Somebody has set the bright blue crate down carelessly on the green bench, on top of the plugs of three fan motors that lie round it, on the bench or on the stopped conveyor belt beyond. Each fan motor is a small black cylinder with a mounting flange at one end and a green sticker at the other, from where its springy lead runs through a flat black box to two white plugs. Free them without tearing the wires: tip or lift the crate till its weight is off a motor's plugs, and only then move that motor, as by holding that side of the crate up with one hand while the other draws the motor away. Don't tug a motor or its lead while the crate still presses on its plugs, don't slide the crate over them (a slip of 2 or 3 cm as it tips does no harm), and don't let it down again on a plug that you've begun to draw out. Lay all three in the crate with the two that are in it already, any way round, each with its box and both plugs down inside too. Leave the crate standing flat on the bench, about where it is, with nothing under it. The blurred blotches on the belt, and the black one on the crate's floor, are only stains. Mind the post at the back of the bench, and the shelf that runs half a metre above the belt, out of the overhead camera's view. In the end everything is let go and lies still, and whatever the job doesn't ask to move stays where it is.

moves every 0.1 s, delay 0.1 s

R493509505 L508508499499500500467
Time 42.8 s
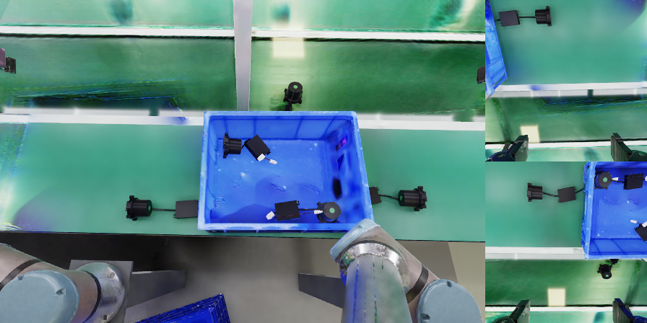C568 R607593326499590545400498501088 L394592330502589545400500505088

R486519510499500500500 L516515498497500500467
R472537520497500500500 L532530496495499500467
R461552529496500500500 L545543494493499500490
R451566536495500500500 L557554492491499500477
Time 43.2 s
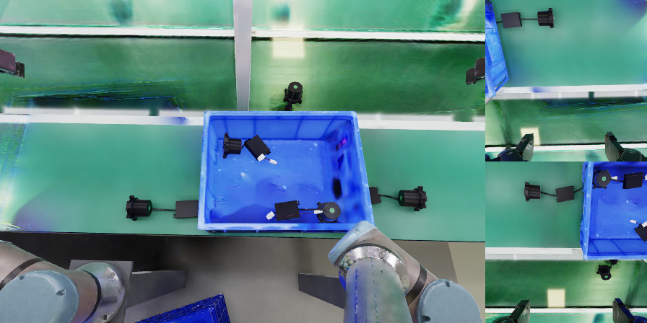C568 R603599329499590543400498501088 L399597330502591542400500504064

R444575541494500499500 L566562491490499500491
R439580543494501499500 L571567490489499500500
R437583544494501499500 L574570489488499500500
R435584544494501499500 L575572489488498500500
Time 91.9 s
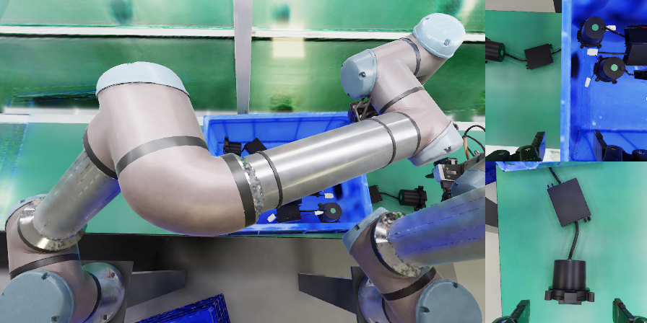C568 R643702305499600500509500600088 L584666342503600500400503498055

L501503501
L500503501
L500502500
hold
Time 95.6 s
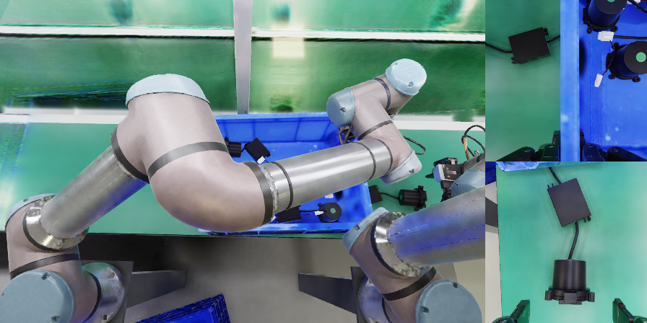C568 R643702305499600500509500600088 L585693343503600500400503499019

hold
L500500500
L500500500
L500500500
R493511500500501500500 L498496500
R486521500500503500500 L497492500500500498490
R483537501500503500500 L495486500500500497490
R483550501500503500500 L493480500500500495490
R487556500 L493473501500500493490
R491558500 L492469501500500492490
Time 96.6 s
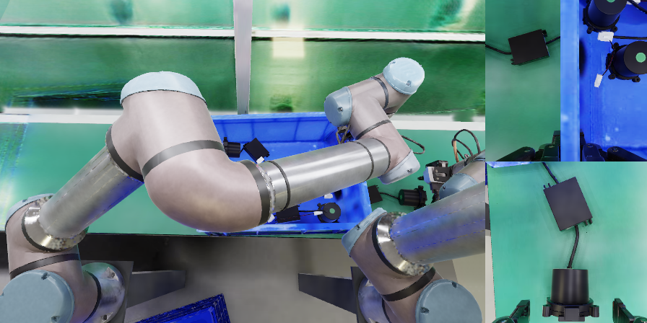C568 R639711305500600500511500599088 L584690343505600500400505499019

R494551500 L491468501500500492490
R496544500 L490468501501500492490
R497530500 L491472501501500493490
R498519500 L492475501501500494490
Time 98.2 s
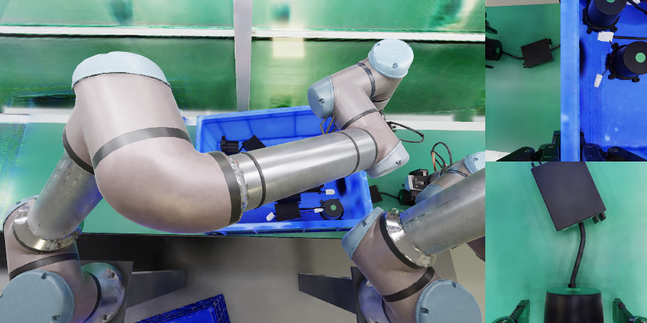C568 R638725305499600500512500599088 L580679343514599500401514499019

hold
hold
R500500500500500500460
R500500500500500500460
R500500500500500500460
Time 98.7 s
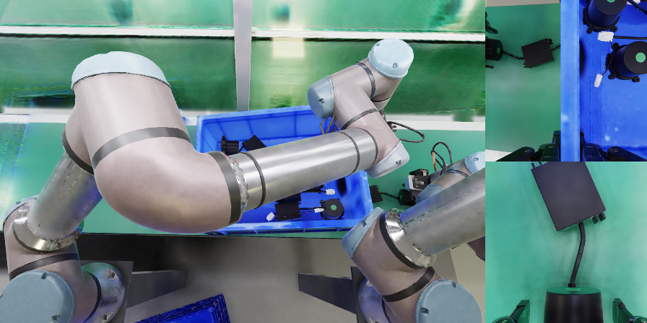C568 R638725305499600500512500599088 L580679343514599500401514499019

hold
R500500500500500500460
R500500500500500500460
R500500500500500500460
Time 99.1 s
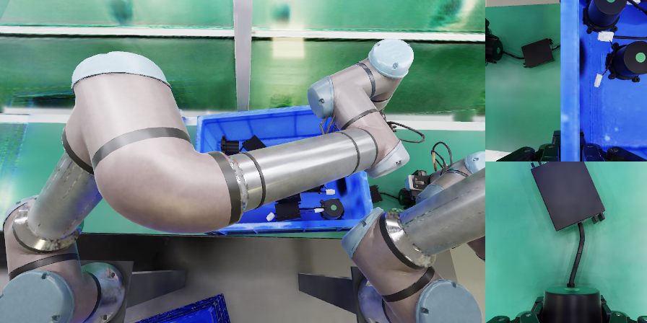C568 R638725305499600500512500599058 L580679343514599500401514499019

R500500500500500500460
R500500500500500500460
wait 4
R507493499
R513487498
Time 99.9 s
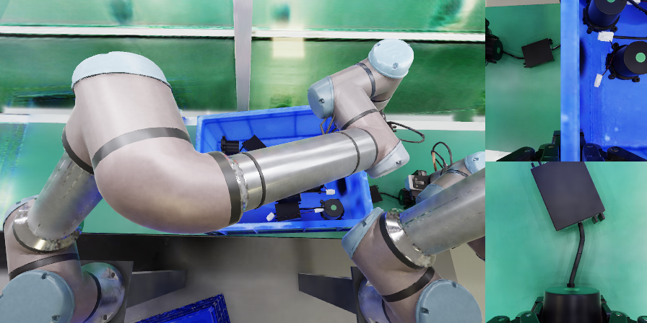C568 R638725305499600500512500599058 L580679343514599500401514499019

R533485497
R551486495
R574487494
R590487493
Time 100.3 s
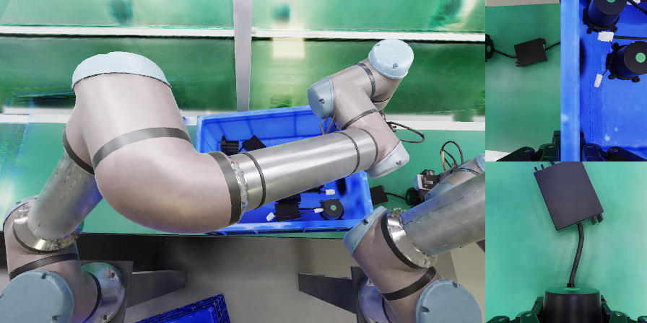C568 R646722304499600500512500599058 L580679343514599500401514499019

R584467502500499500490
R573447511500497500490
R547425522500496500490
R523409531500495500490
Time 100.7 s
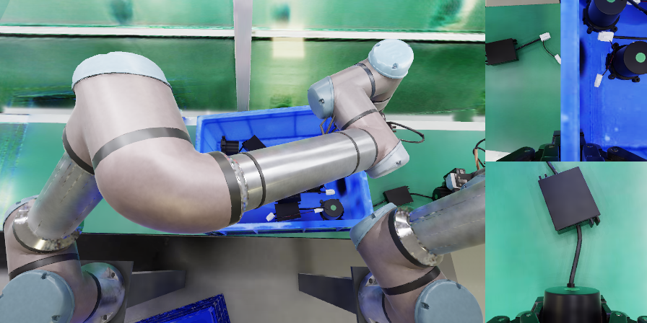C568 R666714305499600500511500599058 L580679343514599500401514499019

R505400537500494500490
R493395540500493499490
R487393542500493499490
R484392542500493499490
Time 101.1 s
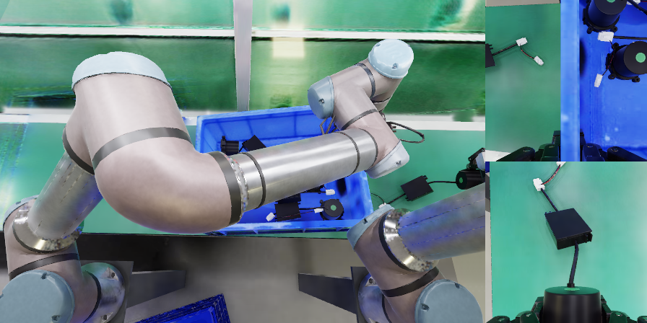C568 R667690314499600500506500600058 L580679343514599500401514499019

R483392543500493500490
R482391543500493500490
R482391543500493500490 L504510500500500503490
R482391543500493500490 L509520500500500506490
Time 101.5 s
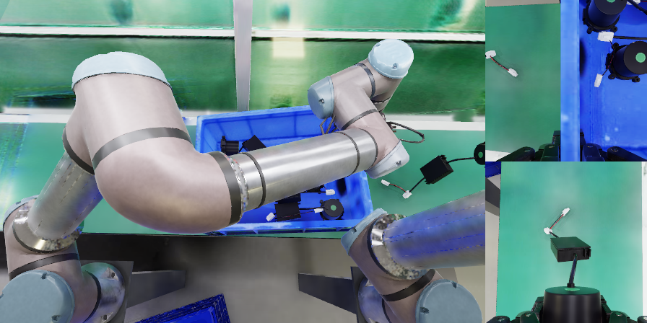C568 R664665324500600499500501600058 L580679343514599500401514499019

R482391543500493500490 L513531501500500509490
R482392543501493500490 L516538501500500511490
R482395541501493500490 L515536501500500510490
R483398540501493500490 L514532501500500509490
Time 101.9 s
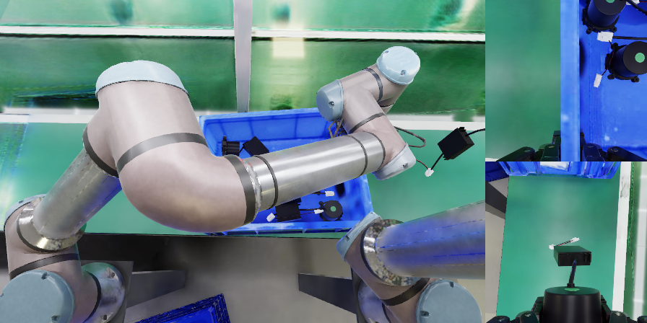C568 R661642333500600499494501600058 L583686343508600500400508499019

R485414534500494500490 L512526501500500508490
R487428528500496500490 L511522501500500507490
R491452519 L508515500500500505490
R494470512 L505510500
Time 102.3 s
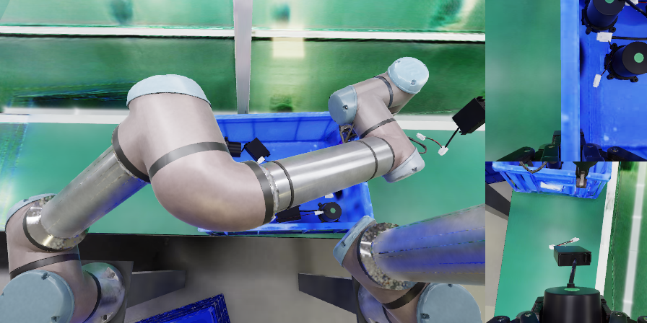C568 R657621342500600500490500599058 L585693343500600500400500499019

R497484506 L503505500
R498493503 L502502500
R499498502
R500501501
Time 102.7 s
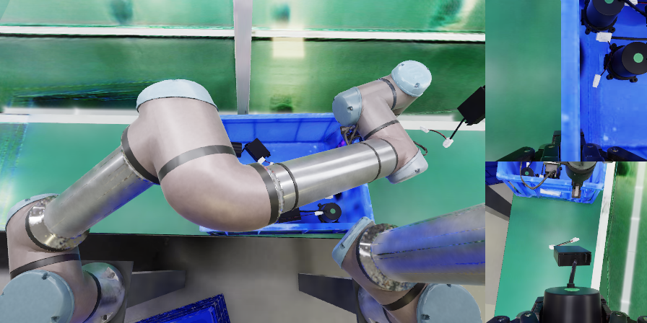C568 R656615344500600500489500599058 L586695343498600500400498499019

R501503500
R501503499
R501503499
R501503499
R500502499
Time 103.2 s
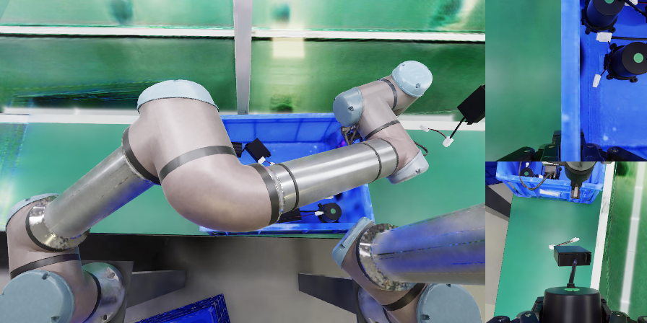C568 R656615344500600500489500599058 L586695343498600500400498499019

hold
hold
hold
hold
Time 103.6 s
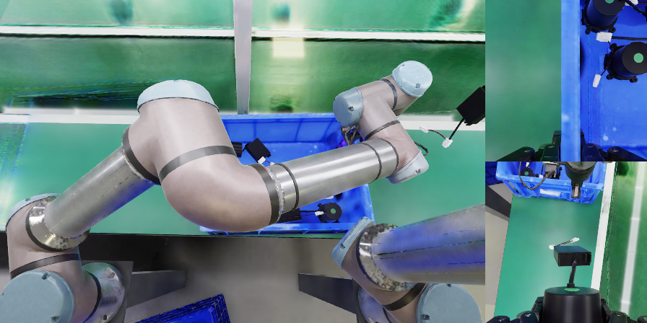C568 R656615344500600500489500599058 L586695343498600500400498499019

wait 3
L500500500500500500536
L500500500500500500536
L500500500500500500536
L500500500500500500536
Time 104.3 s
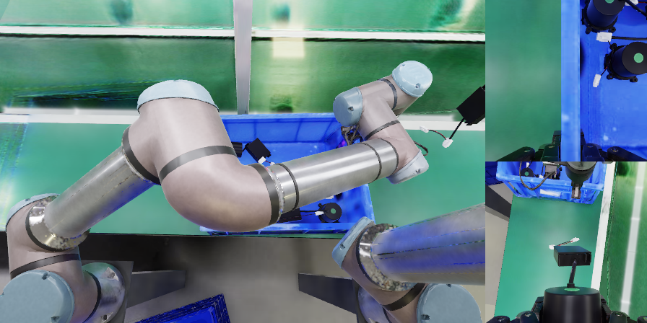C568 R656615344500600500489500599058 L587695343499600500400499499024

L499500500500500500530
L499501500500500500516
hold
hold
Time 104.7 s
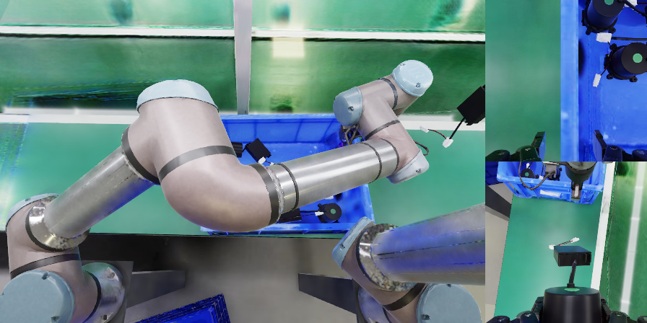C568 R656615344500600500489500599058 L587694343499600500400499499055

L499502499
hold
hold
hold
